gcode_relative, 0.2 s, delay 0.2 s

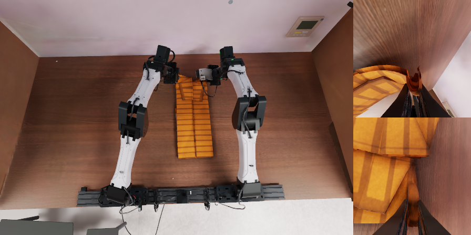R 572 -138 35, 25 51 -82, 94 9 34, 13. L 578 -3 68, 33 -53 -78, 89 -9 44, 12. Camera 27 30 901, 36 -2 -93, -3 -100 1

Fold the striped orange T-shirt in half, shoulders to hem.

T1 G91 G1 X-25.0 Y0.0 Z34.2 A-1.2 B-3.3 C-1.0 S0.0
T2 G91 G1 X-24.8 Y0.9 Z34.0 A1.9 B-2.7 C0.4 S0.0
